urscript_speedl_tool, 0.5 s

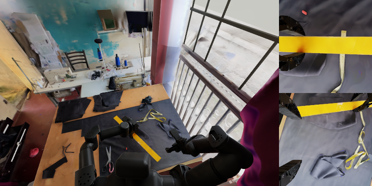R 233 1040 382, -19 91 36, 86 -2 51, 105. L -95 1165 535, 0 100 0, 70 0 72, 47. Camera 1246, -2 72 69, 100 3 0

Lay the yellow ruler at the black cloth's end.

speedl(in_tool([0.001, -0.004, -0.003, 0.02, 0.01, 0.02]), a=5) # right
rq_move(0) # right
speedl(in_tool([0.015, -0.020, 0.000, 0.00, 0.00, 0.04]), a=5) # left
rq_move(252) # left
